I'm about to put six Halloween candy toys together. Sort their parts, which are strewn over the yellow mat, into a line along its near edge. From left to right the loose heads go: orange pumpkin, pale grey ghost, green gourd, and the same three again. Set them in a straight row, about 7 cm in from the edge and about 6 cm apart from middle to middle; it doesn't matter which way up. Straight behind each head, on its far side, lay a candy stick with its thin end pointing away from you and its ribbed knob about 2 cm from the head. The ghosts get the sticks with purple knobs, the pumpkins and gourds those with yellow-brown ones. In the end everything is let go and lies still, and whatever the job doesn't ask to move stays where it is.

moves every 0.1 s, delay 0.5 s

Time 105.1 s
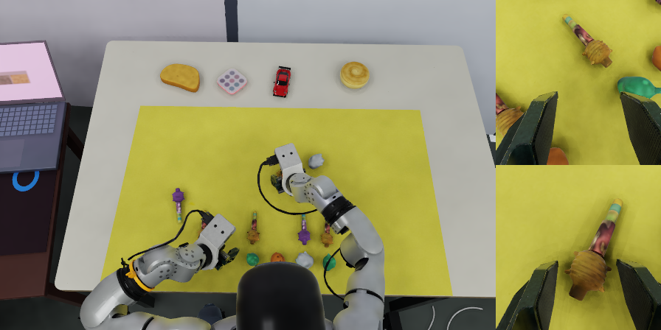C565 R522744356478581555594501535045e556696297 L488728310545577545577493436045e433695268

R500500500500500499460 L469501524490486504500
R500500500500500499469 L475499520492488503500
R500500500500500500472 L473501519492487503500e505487512
R500500500500500500472 L473500520492486503500e507486514
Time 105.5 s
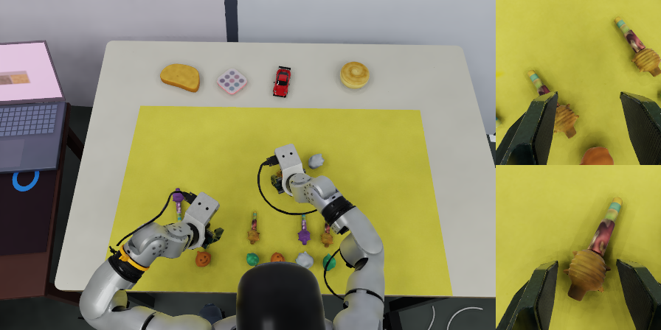C565 R522744356479581555594501535045e556696297 L478728319537583541584490446045e434692272

R499500500500500500472 L478499517494488503500
L478501514495487503500
L481500513496488503500
L481498515497488503500
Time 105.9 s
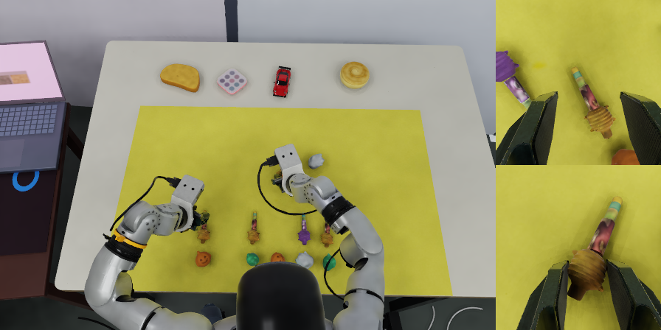C565 R522744356479581555594500535029e556696297 L470729326529589537590488458045e436689277

L485498511498491503500
L487500509498492502500
L490500508499492502500
L491500508499492502500
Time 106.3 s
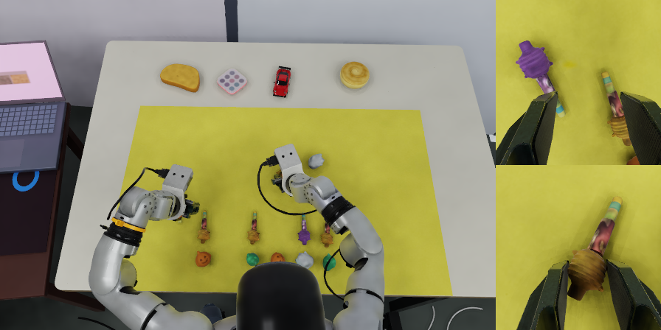C565 R522744356479581555594500535029e556696297 L463729332521592534596488473045e439686281

L493500508500493501500
L496499508500494500500
L495499508500494500500
L494498508500494501500
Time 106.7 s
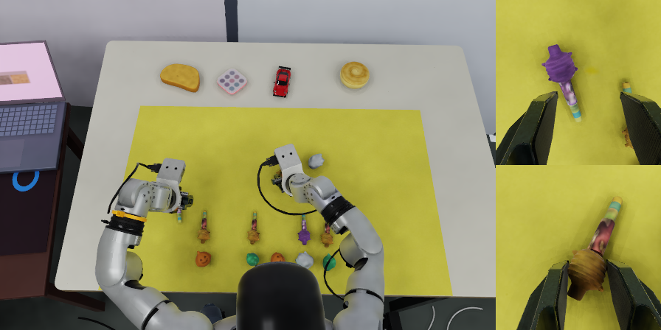C565 R522744356479581555594500535029e556696297 L459731335513594532598492484045e441686284

L495497507501496501500
L496496505
L498495504
L499494503
